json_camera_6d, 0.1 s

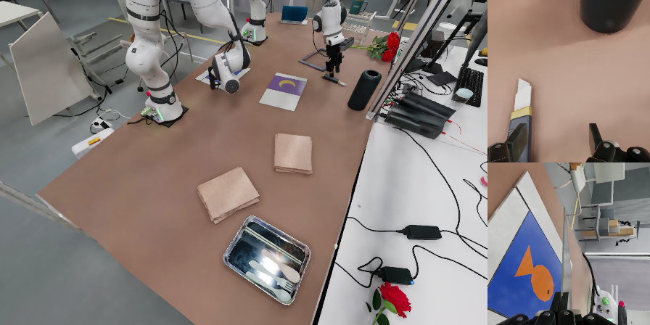R -131 -562 1246, -22 -58 78, -6 -79 -61, 3. L 548 -536 1237, 31 76 57, -68 59 -42, 65. Camera 767, -1 -59 -80
{"right": {"position": [-0.131, -0.562, 1.246], "rotation": [-0.973, 0.184, -0.139, -0.063, -0.792, -0.607], "gripper": 0.003}, "left": {"position": [0.548, -0.536, 1.237], "rotation": [0.660, 0.254, -0.707, -0.683, 0.595, -0.424], "gripper": 0.065}}

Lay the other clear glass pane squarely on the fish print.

{"right": {"position": [-0.131, -0.539, 1.271], "rotation": [-0.960, 0.226, -0.162, -0.096, -0.817, -0.569], "gripper": 0.000}, "left": {"position": [0.548, -0.536, 1.237], "rotation": [0.660, 0.254, -0.707, -0.683, 0.595, -0.424], "gripper": 0.066}}
